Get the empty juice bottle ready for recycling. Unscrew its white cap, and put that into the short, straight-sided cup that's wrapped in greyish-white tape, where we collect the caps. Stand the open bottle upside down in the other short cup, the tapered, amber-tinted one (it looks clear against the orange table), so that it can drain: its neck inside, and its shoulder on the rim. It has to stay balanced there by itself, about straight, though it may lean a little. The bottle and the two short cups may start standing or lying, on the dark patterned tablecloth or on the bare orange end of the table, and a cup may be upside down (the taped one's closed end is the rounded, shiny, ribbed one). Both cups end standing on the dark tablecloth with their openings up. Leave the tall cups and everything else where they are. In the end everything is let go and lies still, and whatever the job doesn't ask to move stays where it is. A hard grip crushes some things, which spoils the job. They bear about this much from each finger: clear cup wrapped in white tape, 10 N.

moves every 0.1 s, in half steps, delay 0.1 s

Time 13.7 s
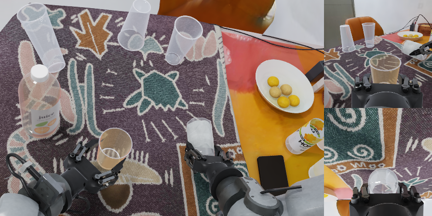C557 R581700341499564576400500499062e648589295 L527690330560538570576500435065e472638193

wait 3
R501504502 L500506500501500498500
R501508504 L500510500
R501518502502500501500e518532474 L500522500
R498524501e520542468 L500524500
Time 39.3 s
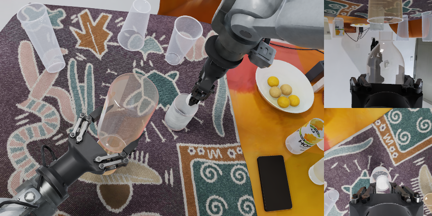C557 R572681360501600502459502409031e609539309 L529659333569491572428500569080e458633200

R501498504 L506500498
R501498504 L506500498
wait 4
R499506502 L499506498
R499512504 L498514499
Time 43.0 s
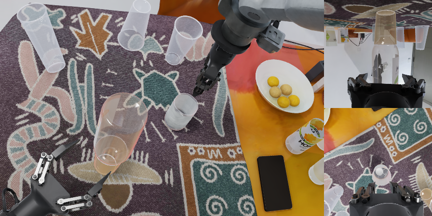C557 R571671361500600501459501409037e607532307 L515671317568491573427501568088e463633187

L498484499
L497486497e519506486
L495490497e525508487
L498494501
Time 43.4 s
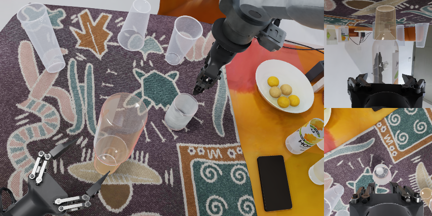C557 R571671362500600501459501409037e607532307 L514669316568491572427501569088e463632185

hold
hold
hold
hold
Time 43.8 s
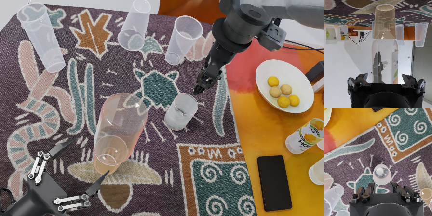C557 R571671362501600501459501409037e607531307 L514668316568491573427501568088e465633184

hold
hold
hold
hold
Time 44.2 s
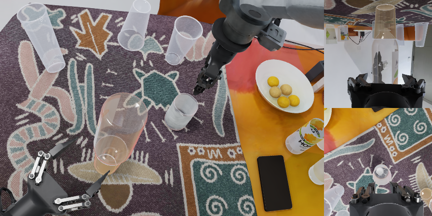C557 R571670362501600501459501409037e607531307 L514668316568491573427501568088e465633184

hold
hold
hold
hold
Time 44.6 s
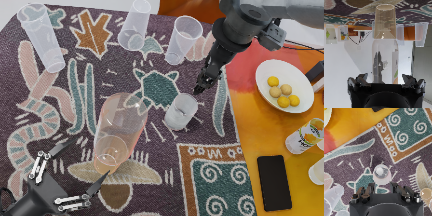C557 R571670362501600501459501409037e607531307 L514668316568491573427501568088e465633184

hold
hold
hold
hold
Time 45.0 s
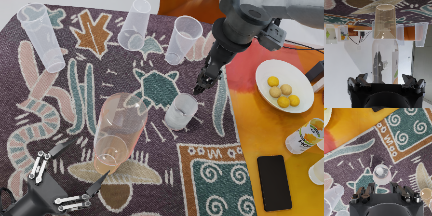C557 R571670362501600501459501409037e607531307 L514668316568491573427501568088e465633184

done
